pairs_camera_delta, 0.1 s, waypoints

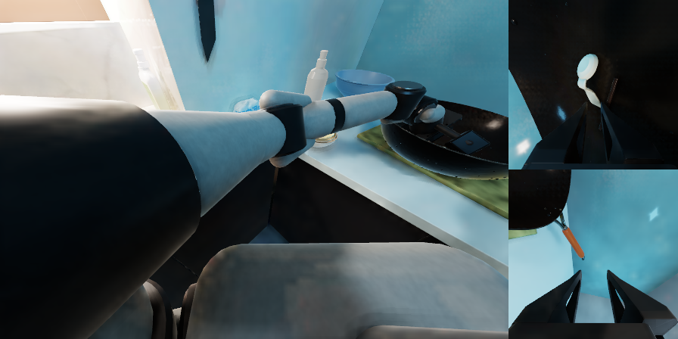R 596 -60 163, 86 -27 44, 4 -82 -57, 41. L 497 -78 445, 67 40 63, -71 61 36, 21. Base. Camera 311, 0 -70 -72

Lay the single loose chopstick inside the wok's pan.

R: position x=+0 y=+0 z=+0 rotation rx=+0.0 ry=+0.1 rz=+0.3 grip=+1 | L: position x=+0 y=-4 z=-4 rotation rx=+0.1 ry=+0.3 rz=-0.3 grip=+1 | base forward=+0 left=+0 turn_left=+0.1
